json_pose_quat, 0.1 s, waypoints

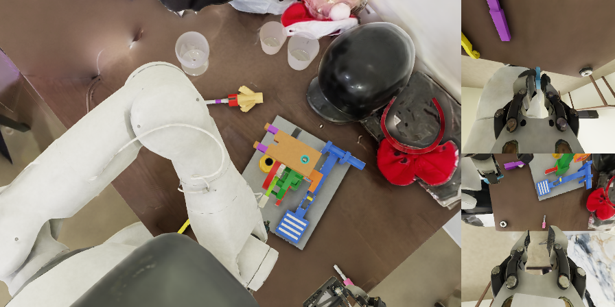R 278 -212 253, 14 44 -89, 99 -6 12, 35. L 150 -43 82, -24 -7 -97, 22 -97 2, 9. Camera 203 -3 1264, 13 12 -98, 69 -72 0
{"right": {"position": [0.278, -0.212, 0.253], "rotation": [0.115, -0.699, -0.674, -0.208], "gripper": 0.035}, "left": {"position": [0.150, -0.043, 0.082], "rotation": [0.023, 0.986, 0.110, -0.123], "gripper": 0.009}}

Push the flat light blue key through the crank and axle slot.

{"right": {"position": [0.290, -0.200, 0.259], "rotation": [0.092, -0.653, -0.714, -0.238], "gripper": 0.033}, "left": {"position": [0.157, -0.039, 0.133], "rotation": [0.048, 0.984, 0.126, -0.117], "gripper": 0.000}}
